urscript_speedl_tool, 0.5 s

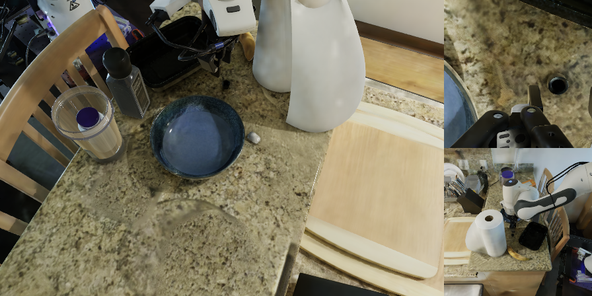R 0 566 480, -2 100 1, 51 0 86, 42. Camera 641, 0 90 44, 100 0 0

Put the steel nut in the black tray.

speedl(in_tool([-0.008, 0.012, 0.019, -0.01, 0.00, -0.04]), a=5)
rq_move(135)
